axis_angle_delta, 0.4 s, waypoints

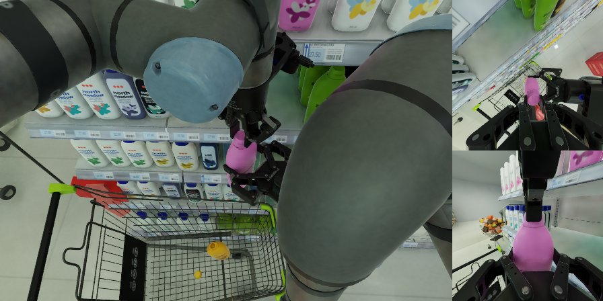R 443 5 120, 63 76 -17, 77 -64 0, 79. L 435 -2 204, 0 0 -100, -61 -79 0, 31. Camera 132 4 656, 51 4 -86, 5 -100 -2

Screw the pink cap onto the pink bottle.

right rotation: 0.97 0.22 -0.11 0.3; gripper: 3.9
left position: 0.0 0.1 0.1; rotation: 0.00 0.00 -1.00 8.2; gripper: 0.0
